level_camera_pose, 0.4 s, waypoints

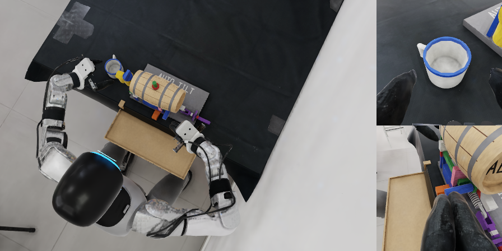R -44 1104 208, -68 42 60, 66 0 75, 0. L -284 1168 411, 74 51 45, 52 -1 -85, 77. Camera 1220, 0 98 19, 100 0 0
R489776302432542560566500575000 L429792353574551545552499415077

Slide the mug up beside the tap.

L434798357574550545553500415077
